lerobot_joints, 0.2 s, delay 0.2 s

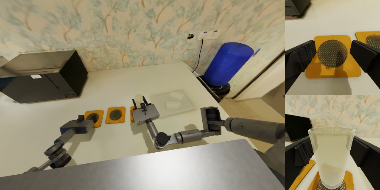R joints 134 -98 -154 -86 -51 79 87, 492 -31 168, 97 24 -1, 24 -97 0, 62. L joints 101 92 -58 -108 43 53 -62, 467 333 65, 80 -6 -60, -8 -100 -1, 72. Base. Head -8 49. Camera 85 -9 683, 65 -8 -75, -13 -99 -1
{"right_j1.pos": 134.2, "right_j2.pos": -97.6, "right_j3.pos": -154.2, "right_j4.pos": -86.1, "right_j5.pos": -51.2, "right_j6.pos": 78.8, "right_j7.pos": 86.7, "right_grip.pos": 85, "left_j1.pos": 101.3, "left_j2.pos": 91.9, "left_j3.pos": -58.0, "left_j4.pos": -107.9, "left_j5.pos": 42.6, "left_j6.pos": 53.4, "left_j7.pos": -62.5, "left_grip.pos": 100, "forward.pos": 0.0, "left.pos": 0.0, "turn_left.pos": 0.0, "pan.pos": -8.0, "tilt.pos": 48.7}

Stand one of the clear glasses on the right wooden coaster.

{"right_j1.pos": 130.5, "right_j2.pos": -99.2, "right_j3.pos": -152.4, "right_j4.pos": -81.4, "right_j5.pos": -56.3, "right_j6.pos": 74.0, "right_j7.pos": 89.9, "right_grip.pos": 68, "left_j1.pos": 101.3, "left_j2.pos": 91.9, "left_j3.pos": -58.0, "left_j4.pos": -107.9, "left_j5.pos": 42.6, "left_j6.pos": 53.4, "left_j7.pos": -62.5, "left_grip.pos": 100, "forward.pos": 0.0, "left.pos": 0.1, "turn_left.pos": 0.0, "pan.pos": -7.9, "tilt.pos": 48.6}
